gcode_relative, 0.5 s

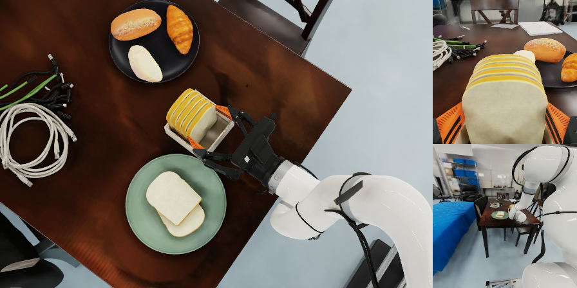R 825 -49 84, 98 -3 -17, -3 -100 0, 101. Camera 558 249 1429, 15 -20 -97, -81 -58 0

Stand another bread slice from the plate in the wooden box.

G91 G1 X-0.8 Y0.2 Z0.1 A0.0 B-0.1 C-0.2 S119.9
